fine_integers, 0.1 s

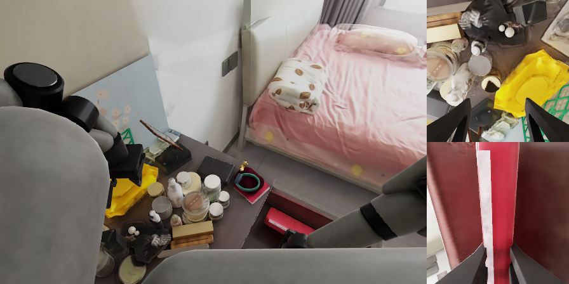R 311 -195 -58, 68 -45 -59, -49 33 -81, 18. L 335 257 218, 0 1 -100, -1 100 1, 54. Base. Camera 67 60 625, 69 0 -72, -1 -100 -1
31063,-19520,-5759,-11632,21770,-11099,1763,33502,25673,21797,224,-31403,-118,5411,0,0,0

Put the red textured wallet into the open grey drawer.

30946,-19587,-6052,-11656,21792,-11112,0,33498,25676,21790,232,-31404,-125,5556,-20,-4,4
